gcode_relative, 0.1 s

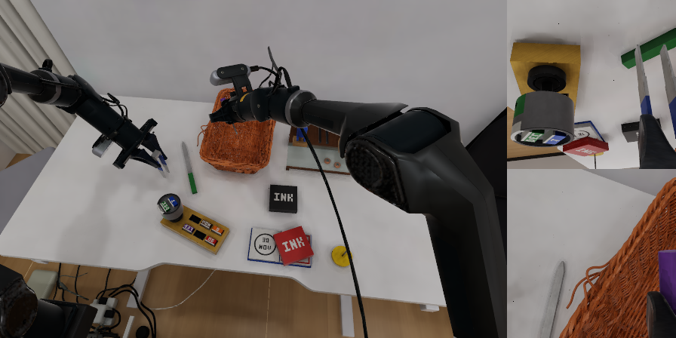R 494 79 193, 55 50 -67, 59 -80 -11, 13. L 372 247 120, -13 -56 -82, 96 -28 4, 21. Camera -1 -35 681, 55 6 -83, 10 -99 0

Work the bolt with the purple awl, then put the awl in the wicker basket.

T1 G91 G1 X11.0 Y-1.5 Z-25.3 A-5.5 B-1.7 C3.9 S0.0
T2 G91 G1 X0.0 Y0.0 Z0.0 A0.0 B0.0 C0.0 S19.4
